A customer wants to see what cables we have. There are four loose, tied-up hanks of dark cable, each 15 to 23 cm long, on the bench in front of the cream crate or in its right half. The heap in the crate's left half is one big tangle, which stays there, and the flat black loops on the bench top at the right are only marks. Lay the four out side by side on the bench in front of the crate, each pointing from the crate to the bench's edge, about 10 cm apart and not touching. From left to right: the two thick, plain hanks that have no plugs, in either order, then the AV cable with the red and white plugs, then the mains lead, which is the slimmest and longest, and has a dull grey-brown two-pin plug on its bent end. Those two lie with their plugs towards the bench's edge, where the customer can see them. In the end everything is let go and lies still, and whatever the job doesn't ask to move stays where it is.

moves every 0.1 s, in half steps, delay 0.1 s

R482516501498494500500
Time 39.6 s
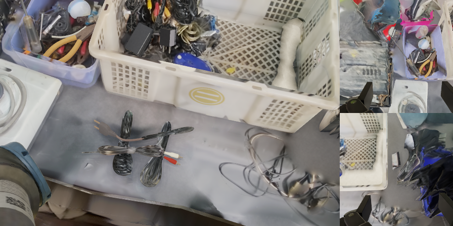C564 R616593322510589545598498482087 L425591363510587548598499481087

R462532502496488501500
R426564503492470499500
R406582504490458497500
R387600504485438496489
R383602505483430494489
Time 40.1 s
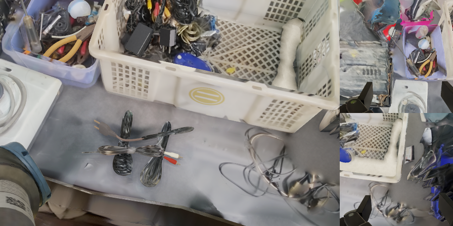C564 R602605322502591542600497502087 L425591363510587548598499481087

R382604505480418491477
R382604505480414487488
R383602505481406483477
R383602505483404478488
R383602505486404476477
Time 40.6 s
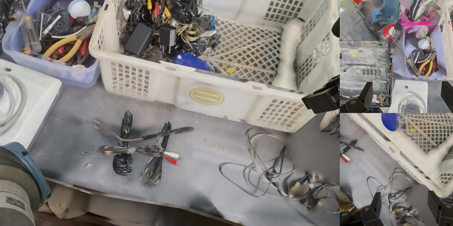C564 R576628323489596524577493563058 L425591363510587548598499481087

R384602507488406475488
R384602509493410477478
R384602509497412476488
R384602509501422478489
R384602511503428479500
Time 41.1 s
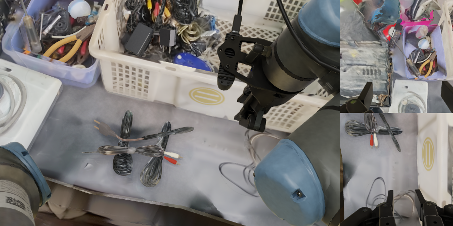C564 R549651325495599511514490598030 L425591363510587548598499481087

R387600513504444485500
R389596512504454487500
R413576511501476494500
R432558508499490496500
R467528507
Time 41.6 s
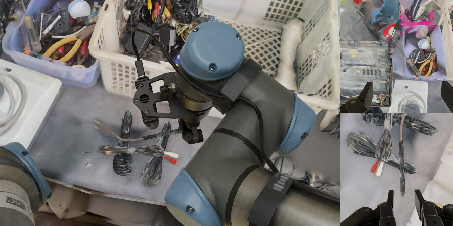C564 R526671327501599513477488596029 L425591363510587548598499481087

R484512502
hold
hold
R500518502
R503540504
R509568505
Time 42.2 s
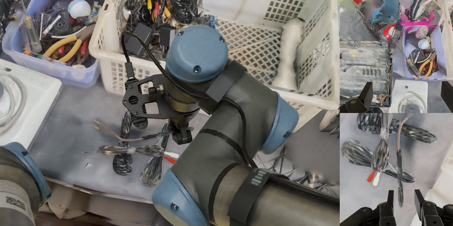C564 R523675328501599512477488597029 L425591363510587548598499481087

R511580506
R509570505
R503554504
R500534502
R502528502
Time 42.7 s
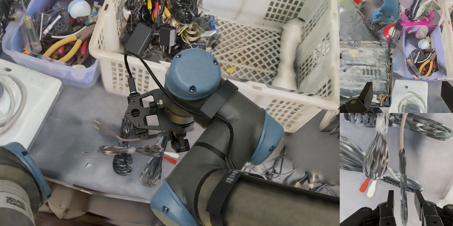C564 R524689329501599513477488597029 L425591363510587548598499481087

R502516502500502500470
R502508500500502500470
R502502500500502500471
R502502500500500500487
R502502500500500500490
